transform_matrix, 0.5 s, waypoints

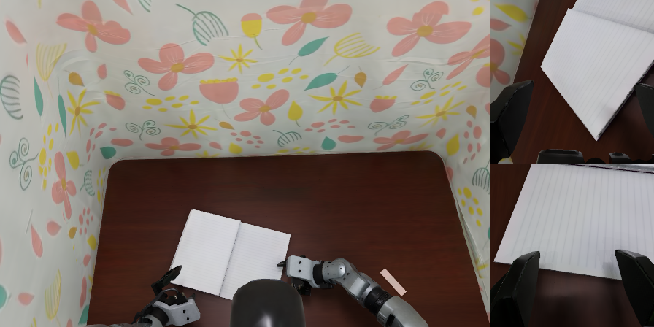R 236 -34 36, 5 81 -58, 100 -8 -2, 57. L 201 199 90, 78 -40 -48, -61 -33 -72, 81. Camera -48 32 1135, 49 3 -87, 3 -100 -1
right matrix: 0.058 0.997 0.055 0.236 0.578 -0.078 0.812 -0.034 0.814 -0.015 -0.581 0.036; gripper: 0.057
left matrix: -0.129 -0.614 0.779 0.201 -0.854 -0.330 -0.402 0.199 0.504 -0.717 -0.482 0.090; gripper: 0.081

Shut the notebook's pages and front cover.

right matrix: 0.052 0.997 0.050 0.234 0.564 -0.070 0.823 -0.027 0.824 -0.015 -0.566 0.041
left matrix: -0.128 -0.614 0.778 0.201 -0.854 -0.331 -0.402 0.198 0.505 -0.716 -0.482 0.090; gripper: 0.082
